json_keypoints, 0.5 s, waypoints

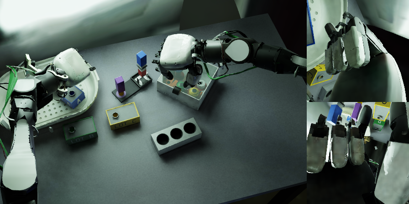R 496 -99 124, -31 38 -87, -76 -64 -1, 33, tips 41 102 69, 45 44 74, 24 75 5, 38 73 -10, 51 70 -25. L 633 194 70, 0 -2 -100, 50 -87 1, 62, tips 32 -113 78, 35 -25 81, 22 -73 12, 37 -72 -1, 51 -71 -14. Camera -18 164 1008, 46 -17 -87, -35 -94 0
{"right": {"points": [533.7, -145.5, 228.1, 516.3, -82.3, 124.1, 475.5, -116.6, 123.7], "thumb": [41.3, 102.5, 69.0], "index": [45.1, 43.9, 74.0], "middle": [24.1, 75.0, 4.9], "ring": [38.0, 72.6, -9.9], "little": [50.8, 69.5, -25.4]}, "left": {"points": [633.0, 195.7, 189.9, 653.3, 158.6, 70.4, 612.4, 229.2, 69.4], "thumb": [32.3, -112.7, 77.9], "index": [34.6, -25.3, 80.9], "middle": [22.0, -72.8, 12.2], "ring": [37.0, -72.0, -0.6], "little": [51.4, -70.6, -13.8]}}

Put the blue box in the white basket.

{"right": {"points": [534.8, -145.0, 227.9, 518.6, -80.1, 124.0, 473.6, -118.2, 123.9], "thumb": [41.4, 101.7, 68.8], "index": [45.1, 44.6, 73.7], "ring": [38.1, 72.7, -9.8]}, "left": {"points": [632.5, 198.4, 219.9, 655.2, 160.6, 100.0, 611.2, 236.4, 99.8], "thumb": [32.4, -112.1, 77.8], "index": [34.8, -25.9, 80.8]}}
